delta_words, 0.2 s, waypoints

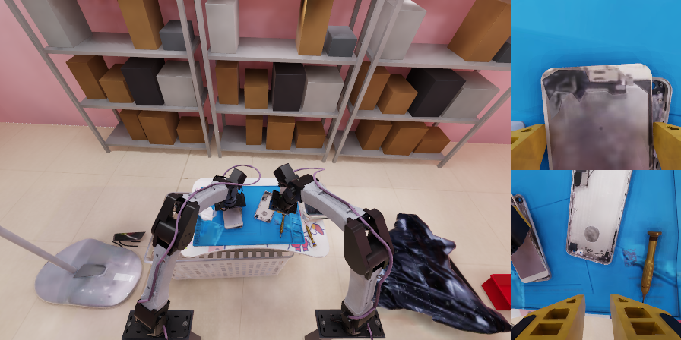R 96 779 474, -28 94 21, 94 31 -14, 19. L -100 876 554, -5 94 33, 98 -1 20, 78. Camera 897, 1 75 66, 100 -2 0

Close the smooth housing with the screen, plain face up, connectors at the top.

R up 12 away 6 tipnear 6 cw 4 tipleft 5 open 61 L up 40 tipaway 0 close 5
